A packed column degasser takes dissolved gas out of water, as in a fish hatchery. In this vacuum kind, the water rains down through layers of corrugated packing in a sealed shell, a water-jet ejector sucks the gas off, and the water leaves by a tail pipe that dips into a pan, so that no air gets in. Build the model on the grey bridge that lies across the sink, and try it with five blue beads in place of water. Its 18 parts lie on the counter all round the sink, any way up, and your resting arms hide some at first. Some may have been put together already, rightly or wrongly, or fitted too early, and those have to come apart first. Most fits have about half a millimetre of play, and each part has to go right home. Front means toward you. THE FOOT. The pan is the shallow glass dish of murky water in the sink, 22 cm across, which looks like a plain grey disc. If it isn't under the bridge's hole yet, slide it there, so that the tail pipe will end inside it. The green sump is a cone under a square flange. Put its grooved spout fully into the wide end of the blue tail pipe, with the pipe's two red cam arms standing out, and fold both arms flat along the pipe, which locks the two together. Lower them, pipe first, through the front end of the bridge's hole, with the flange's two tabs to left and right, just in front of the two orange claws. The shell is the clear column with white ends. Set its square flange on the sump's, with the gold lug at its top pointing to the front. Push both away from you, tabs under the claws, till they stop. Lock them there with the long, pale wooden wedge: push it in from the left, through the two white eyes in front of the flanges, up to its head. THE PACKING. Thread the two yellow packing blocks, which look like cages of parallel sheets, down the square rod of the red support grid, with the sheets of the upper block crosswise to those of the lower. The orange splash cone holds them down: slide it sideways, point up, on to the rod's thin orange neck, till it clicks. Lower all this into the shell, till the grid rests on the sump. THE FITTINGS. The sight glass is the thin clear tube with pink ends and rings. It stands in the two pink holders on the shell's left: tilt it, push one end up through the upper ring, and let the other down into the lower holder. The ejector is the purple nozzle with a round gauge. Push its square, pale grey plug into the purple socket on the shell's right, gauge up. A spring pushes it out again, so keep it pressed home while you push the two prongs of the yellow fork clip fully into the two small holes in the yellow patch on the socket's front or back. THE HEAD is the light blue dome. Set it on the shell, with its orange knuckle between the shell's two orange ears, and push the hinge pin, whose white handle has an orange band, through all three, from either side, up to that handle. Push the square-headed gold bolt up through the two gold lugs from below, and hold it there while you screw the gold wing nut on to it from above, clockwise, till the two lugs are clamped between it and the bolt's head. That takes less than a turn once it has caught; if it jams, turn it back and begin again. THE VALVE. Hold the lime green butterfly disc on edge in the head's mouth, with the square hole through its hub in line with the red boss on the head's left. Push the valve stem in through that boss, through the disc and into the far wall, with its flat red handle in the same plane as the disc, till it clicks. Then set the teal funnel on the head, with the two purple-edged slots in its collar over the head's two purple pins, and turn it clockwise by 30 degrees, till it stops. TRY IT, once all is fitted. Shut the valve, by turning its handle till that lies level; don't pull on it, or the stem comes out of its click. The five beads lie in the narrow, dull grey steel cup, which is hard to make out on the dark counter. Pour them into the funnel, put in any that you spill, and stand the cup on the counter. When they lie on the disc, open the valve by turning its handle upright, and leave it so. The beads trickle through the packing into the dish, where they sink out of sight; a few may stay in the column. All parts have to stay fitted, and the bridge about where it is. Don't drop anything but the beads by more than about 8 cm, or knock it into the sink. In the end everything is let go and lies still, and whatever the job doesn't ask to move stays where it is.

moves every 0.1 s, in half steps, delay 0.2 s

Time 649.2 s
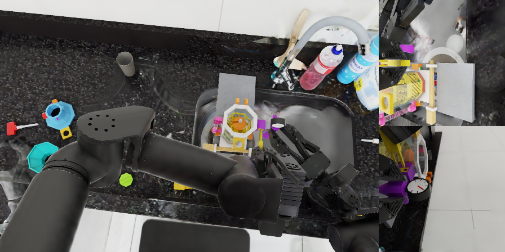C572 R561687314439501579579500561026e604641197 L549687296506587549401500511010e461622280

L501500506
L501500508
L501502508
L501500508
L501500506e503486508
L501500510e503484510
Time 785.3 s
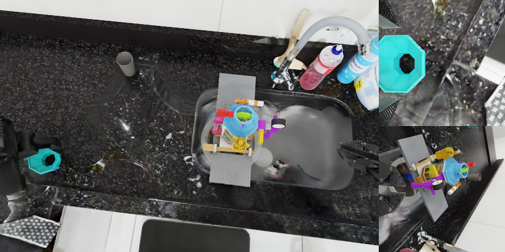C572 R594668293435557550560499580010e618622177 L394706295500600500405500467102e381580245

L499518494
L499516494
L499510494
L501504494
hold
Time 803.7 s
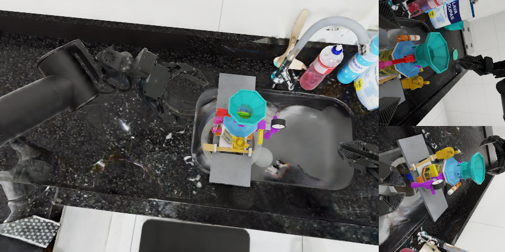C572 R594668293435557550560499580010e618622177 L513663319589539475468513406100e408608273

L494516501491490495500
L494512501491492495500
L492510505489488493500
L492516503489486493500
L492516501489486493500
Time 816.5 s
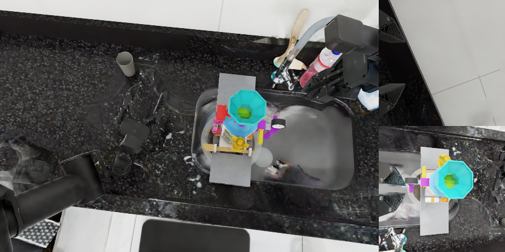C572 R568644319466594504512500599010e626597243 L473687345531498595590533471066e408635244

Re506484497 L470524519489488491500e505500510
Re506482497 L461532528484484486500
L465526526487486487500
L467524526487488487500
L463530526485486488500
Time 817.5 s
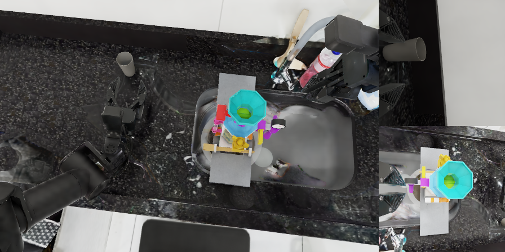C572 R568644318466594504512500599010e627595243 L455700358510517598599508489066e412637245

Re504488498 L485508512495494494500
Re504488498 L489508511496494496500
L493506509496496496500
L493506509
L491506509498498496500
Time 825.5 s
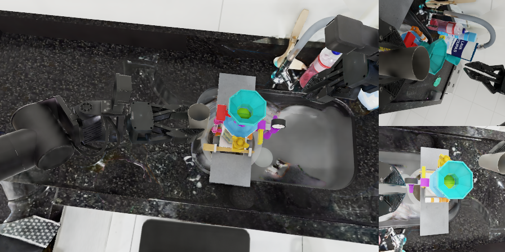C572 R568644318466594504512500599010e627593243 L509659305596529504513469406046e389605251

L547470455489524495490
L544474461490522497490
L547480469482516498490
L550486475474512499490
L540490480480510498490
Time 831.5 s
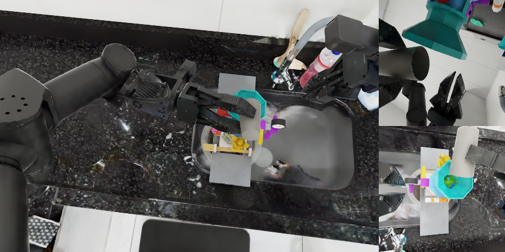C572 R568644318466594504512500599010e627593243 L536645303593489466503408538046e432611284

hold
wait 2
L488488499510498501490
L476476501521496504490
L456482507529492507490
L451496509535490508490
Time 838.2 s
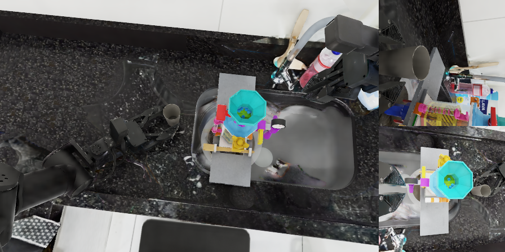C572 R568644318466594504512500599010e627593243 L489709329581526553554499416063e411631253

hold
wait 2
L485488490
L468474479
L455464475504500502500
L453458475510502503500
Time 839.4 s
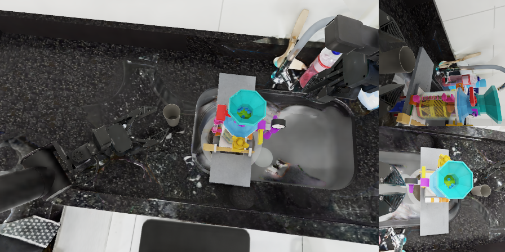C572 R568644318466594504512500599010e627593243 L483696323584520551549513414068e401624251

L504456504535512508500
L508462503533512509500
L512466503535512508500
L518470500535512508500
L522474502535510508500
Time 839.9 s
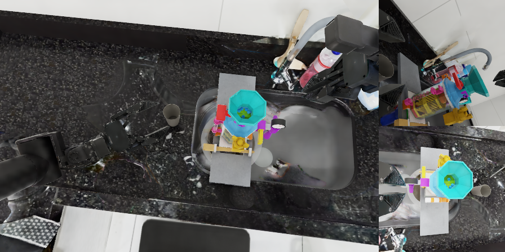C572 R568644318466594504512500599010e627593243 L485684322588510546537546419068e400621253

L528478501535512506500
L530480499535512506500
L532482499535512506500
L532482499535512506500
L532482501535512508500
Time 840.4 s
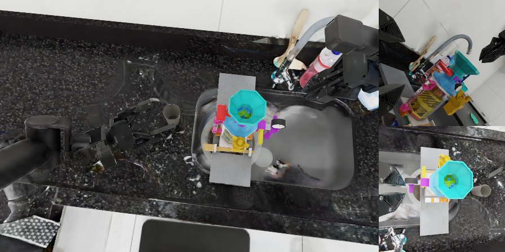C572 R568644318466594504512500599010e627593243 L491679320593503538524571434068e403621257

L532482499535512508500e506486519
L532480497535512506500
L534484494535512506500
L536484494535512506500
L536482494535512506500
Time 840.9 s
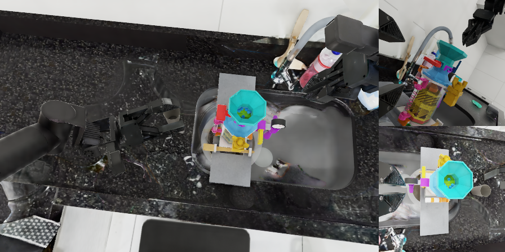C572 R568644318466594504512500599010e627593243 L498676319596500528512590458068e404619261

L522486500521508504500
L518488500519506504500
L518492496521508506500
L520488496521508504500
L510492501512504503500
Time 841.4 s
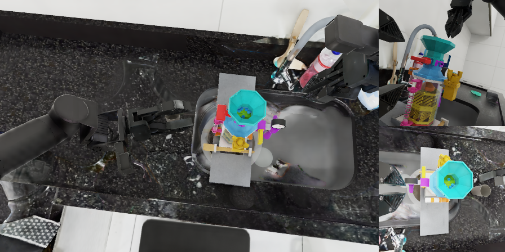C572 R568644318466594504512500599010e627593243 L505674318598500520505598479068e405618263

L510492501510504501500
L512494499514506502500
L516492498516506502500
L516492498516506502500
L514494499512504503500
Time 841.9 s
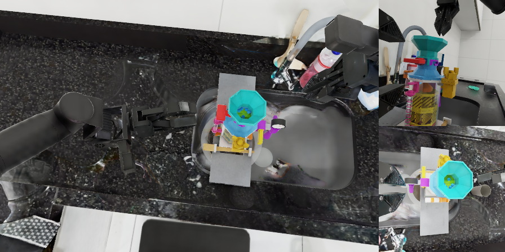C572 R568644318466594504512500599010e627593243 L508672317599500515501600491068e406617264

L508494501506502501500
hold
hold
hold
hold
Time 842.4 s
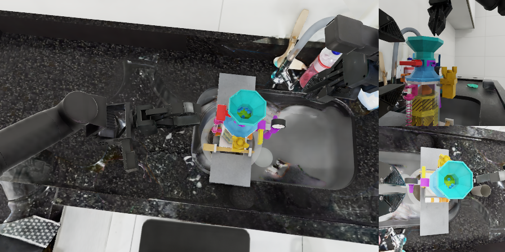C572 R568644318466594504512500599010e627593243 L510671317599500512500600498068e406617264

L500500500502500500460
L500500500502500500460
L500500500500500500463
L500500500500500500481
L500500500500500500492
hold
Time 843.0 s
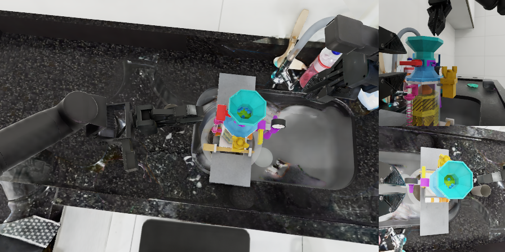C572 R568644318466594504512500599010e627593243 L510671317599500512500600499028e406617264

hold
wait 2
L516500502
L531500505
L528498501
L524498501
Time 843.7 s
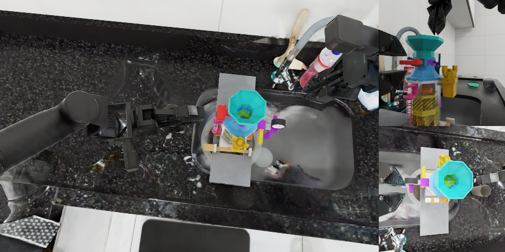C572 R568644318466594504512500599010e627593243 L511671317599501512499600499023e406617265

L523500504
L524498501
L514500502
L510500503
L512500503
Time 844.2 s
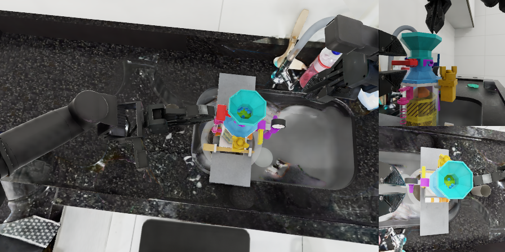C572 R568644318466594504512500599010e627593243 L517671317599500512500600499023e409619266

L516498502
L516498502
L514498502
L508498503
L502500504
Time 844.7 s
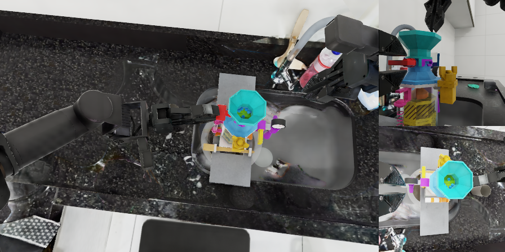C572 R568644318466594504512500599010e627593243 L520671318599500512500600499023e411619267

hold
hold
L502498500500498500495
L502498500500498500495
L498500498500500500495
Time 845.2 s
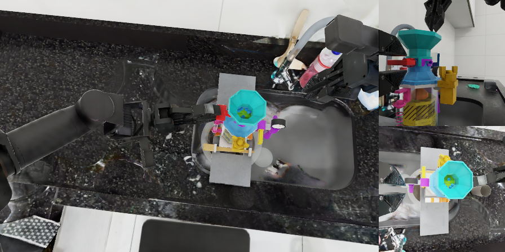C572 R568644318466594504512500599010e627593243 L521671318599500512500600499022e411620267

L496502500500500500495
L498502500500500500495
L500502498500500500495
L500500498500500500495
L500500500500500500495
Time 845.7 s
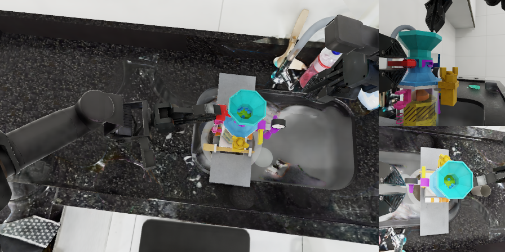C572 R568644318466594504512500599010e627593243 L521671318599500513500600499016e411620267

L500502500500500500495
L500500500500500500495
L500500500500500500495
L502498500500500500495
L502498500500500500495
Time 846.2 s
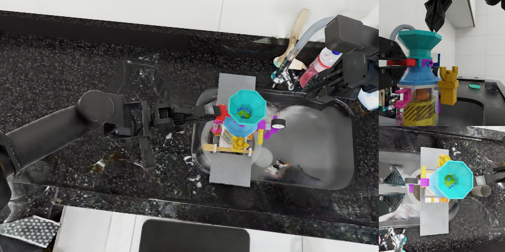C572 R568644318466594504512500599010e627593243 L521671318599500513500600499009e411620267

L500500500500500500495
L500500500500500500508
hold
hold
hold
L500500500484500502500
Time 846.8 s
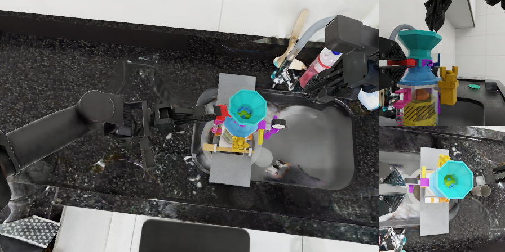C572 R568644318466594504512500599010e627593243 L521671318599500513500600499009e411620267

L502500500470500503500
L502500500466500506500
L502498500466500506500
L500500500466502506500
L500500502466502506500
L502500502468500505500
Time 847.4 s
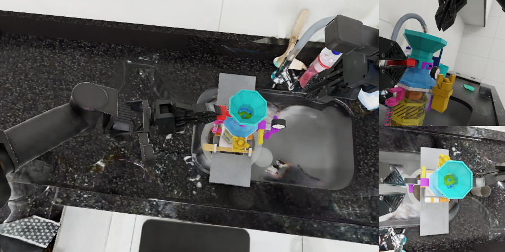C572 R568644318466594504512500599010e627593243 L521671318599507512496596472009e411619268

L502500500468500503500
L502500500466500504500
L502500500466502506500
L502500500466502506500
L502500500466500506500
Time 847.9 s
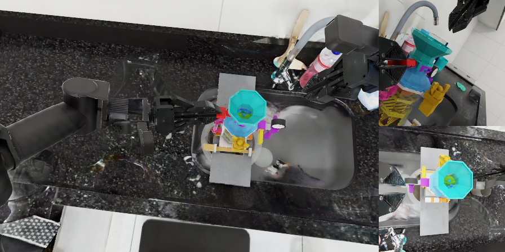C572 R568644318466594504512500599010e627593243 L521671318599515508493582443009e412618269

L502500500466500506500
L500500500466500506500e501486512
L500500500466500506500e501484512
L500500500466502506500
L500500500466502506500
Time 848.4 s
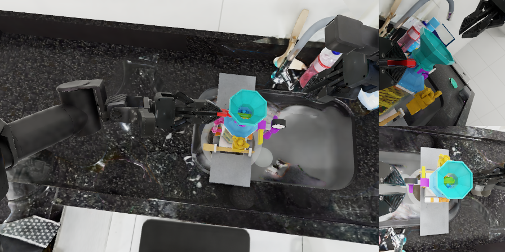C572 R568644318466594504512500599010e627593243 L521671318598521503490560420009e412616271

L502500500468500505500
L502500500468500505500
L500500500466500504500
L500500500464500506500
L502500500466502506500
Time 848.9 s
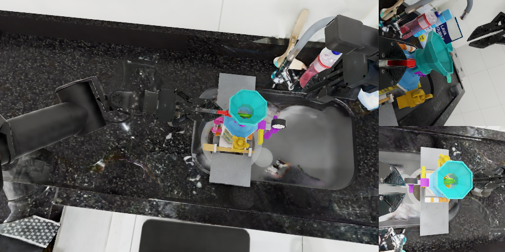C572 R568644318466594504512500599010e627593243 L521671318597525495487532406009e412614272

L500498500466502506500
L502498500466500506500
L502498500482500502500
hold
hold
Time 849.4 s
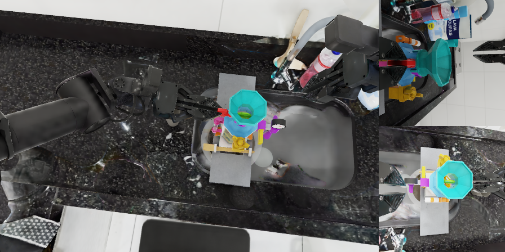C572 R568644318466594504512500599010e627593243 L521671318596526487486502401009e412612273

hold
hold
hold
hold
hold
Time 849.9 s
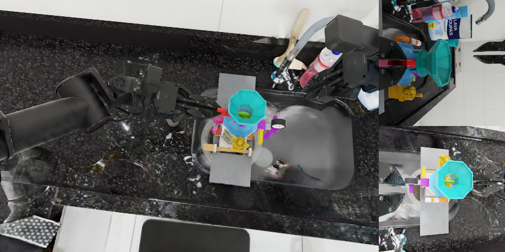C572 R568644318466594504512500599010e627593243 L521671318596526487486501401009e412612273

L502500500500500500535
L502500500500500500535
L500502500500500502527
L500502500500500502510
hold
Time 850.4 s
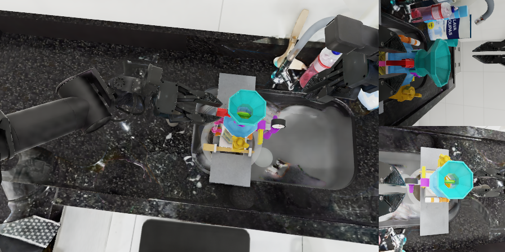C572 R568644318466594504512500599010e627593243 L521671318596526487486501401037e412612273

hold
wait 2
L478496502
L460490506
L449486510
L451484511
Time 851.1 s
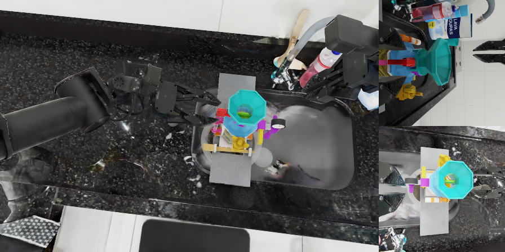C572 R568644318466594504512500599010e627593243 L520671318595527486486501401042e411611273

L455484511
L463486510
L469488509
L483490508
L487490507
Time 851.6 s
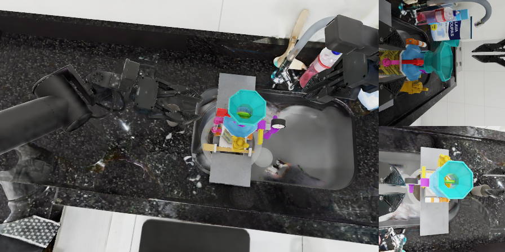C572 R568644318466594504512500599010e627593243 L508668319595527486486501401042e406608270

L487492505
L483492506
L485492506
L485492508
L485492508
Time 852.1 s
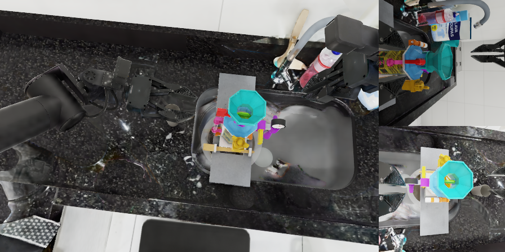C572 R568644318466594504512500599010e627593243 L504667320595527486486501401042e404607269

L489492507
L494494505
L498494504
L498496502
L500496502
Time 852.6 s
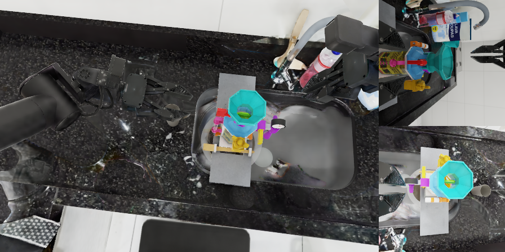C572 R568644318466594504512500599010e627593243 L502666320595527487486501401042e403607269

L500496502
hold
hold
hold
hold
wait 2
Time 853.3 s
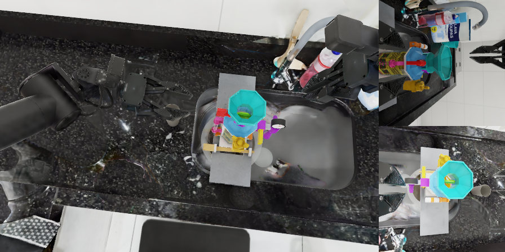C572 R568644318466594504512500599010e627593243 L502666321596527487486501401042e403607269

hold
hold
hold
hold
hold
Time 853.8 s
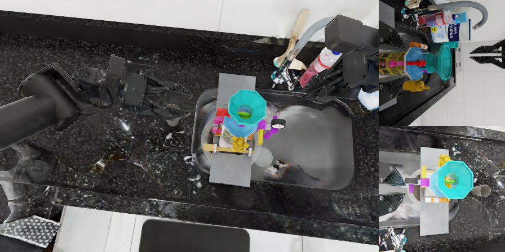C572 R568644318466594504512500599010e627593243 L502666321596527487486501401042e403607269

hold
hold
hold
hold
hold
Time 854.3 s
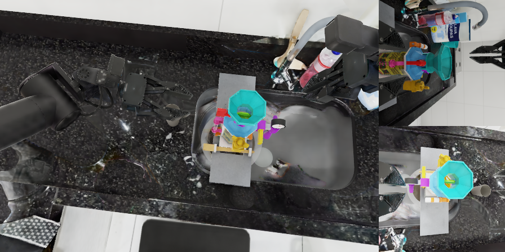C572 R568644318466594504512500599010e627593243 L502666321596527487486501401042e403607269

done
